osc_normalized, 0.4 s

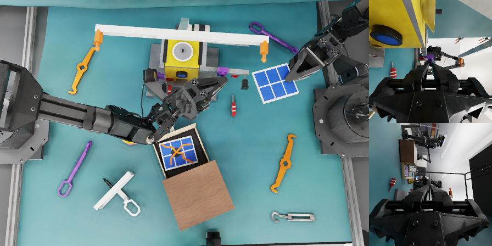R 73 -252 168, -68 73 9, 0 -13 99, 3. L 70 -91 160, 57 -82 0, -1 -1 100, 8. Camera -150 0 778, 20 -1 -98, -2 -100 0

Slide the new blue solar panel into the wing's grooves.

[0.190, -0.056, -0.071, -0.078, 0.017, -0.324, 1.00, 0.002, -0.001, 0.001, 0.000, 0.000, 0.000, 1.00]
